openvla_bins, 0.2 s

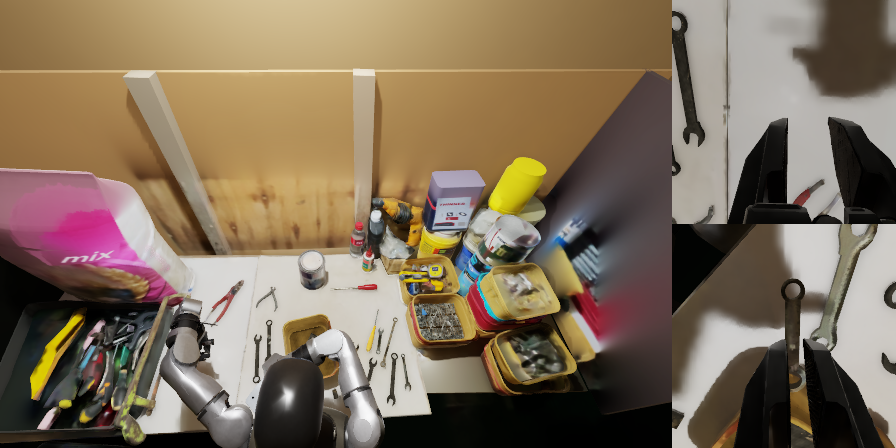R -178 503 843, -13 74 66, -77 -49 40, 7. L -408 397 863, 1 78 63, -99 10 -11, 21. Camera 1051, 2 -66 -75

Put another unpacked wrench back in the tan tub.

131 118 125 129 134 134 0 128 128 128 128 128 128 64
